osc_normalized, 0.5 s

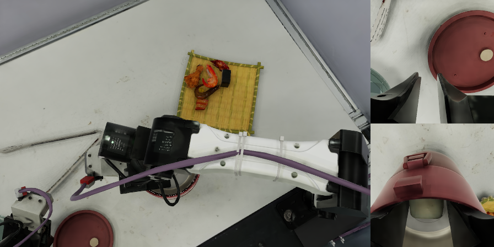R 257 19 129, 10 30 -95, 94 -35 -1, 49. L 243 309 75, 30 -31 -90, -70 -71 1, 22. Camera 158 2 775, 23 -14 -96, -48 -88 1

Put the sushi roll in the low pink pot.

[-0.003, -0.007, 0.178, -0.008, 0.006, 0.000, -0.10, 0.000, 0.000, 0.000, 0.000, 0.000, 0.000, 0.51]
